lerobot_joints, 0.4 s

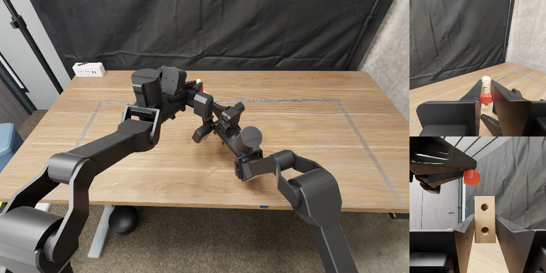R joints 21 145 86 84 -18 9, 563 25 173, 69 60 40, 66 -75 -1, 22. L joints -15 111 80 26 21 2, 551 43 255, 81 -58 -8, -58 -82 0, 9. Camera 21 18 620, 67 1 -74, -1 -100 -2
{"right_j1.pos": 21.1, "right_j2.pos": 144.8, "right_j3.pos": 85.6, "right_j4.pos": 84.3, "right_j5.pos": -18.2, "right_j6.pos": 8.8, "right_grip.pos": 26, "left_j1.pos": -14.9, "left_j2.pos": 111.5, "left_j3.pos": 80.0, "left_j4.pos": 26.4, "left_j5.pos": 20.6, "left_j6.pos": 1.9, "left_grip.pos": 11}

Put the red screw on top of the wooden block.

{"right_j1.pos": 21.9, "right_j2.pos": 145.6, "right_j3.pos": 86.7, "right_j4.pos": 83.9, "right_j5.pos": -18.0, "right_j6.pos": 8.7, "right_grip.pos": 0, "left_j1.pos": -14.5, "left_j2.pos": 112.8, "left_j3.pos": 81.3, "left_j4.pos": 28.6, "left_j5.pos": 21.6, "left_j6.pos": 0.5, "left_grip.pos": 0}
